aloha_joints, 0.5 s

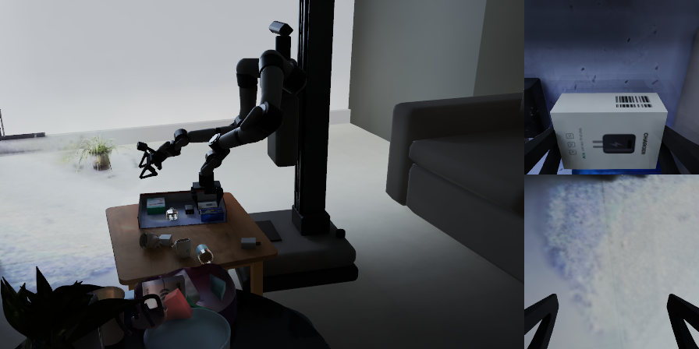R joints 5 13 0 -97 -1 39 1, 600 -281 37, 76 -14 -64, 0 -98 22, 89. L joints -35 53 -75 -116 -18 53 -48, 362 158 28, 0 1 -100, -100 4 0, 72. Torso joints 301. Base. Camera 575 1972 820, -21 -91 -34, -97 23 0
[-0.610, 0.918, -1.313, -2.019, -0.312, 0.921, -0.832, 0.80, 0.084, 0.235, 0.006, -1.692, -0.012, 0.685, 0.009, 0.99, 0.301, 0.000, 0.000, 0.000]

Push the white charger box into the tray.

[-0.595, 0.900, -1.308, -1.995, -0.319, 0.914, -0.824, 0.94, 0.084, 0.235, 0.006, -1.692, -0.012, 0.685, 0.009, 0.99, 0.301, 0.000, 0.000, 0.000]
